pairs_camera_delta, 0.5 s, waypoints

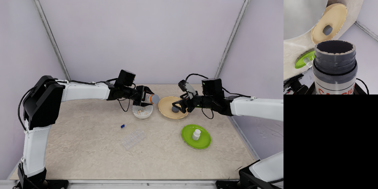R 192 33 713, -62 0 78, -69 49 -54, 74. L 52 24 731, 83 23 51, 18 -97 14, 50. Camera 653, 0 -77 -63

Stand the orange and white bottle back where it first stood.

R: position x=-14 y=+27 z=-70 rotation rx=-3.9 ry=-4.7 rz=-7.8 grip=+1 | L: position x=-10 y=+14 z=+15 rotation rx=-16.5 ry=+0.9 rz=+5.3 grip=-10
